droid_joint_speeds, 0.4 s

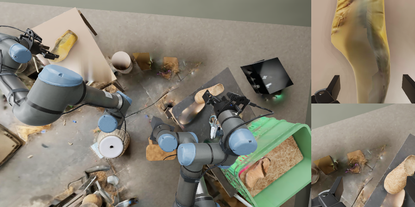R joints -71 -53 -112 -76 82 14, 373 -256 443, 51 2 -86, 2 -100 -1, 88. L joints -11 -118 -96 -74 77 97, 294 695 60, 17 -34 -93, -32 -91 27, 87. Camera 270 107 1090, -6 -16 -99, 35 -93 13

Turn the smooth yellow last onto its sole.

[0.00, 0.00, 0.00, 0.00, 0.00, 0.00, 0.00, -0.01, -0.02, -0.02, 0.04, 0.00, -0.01, 0.48]
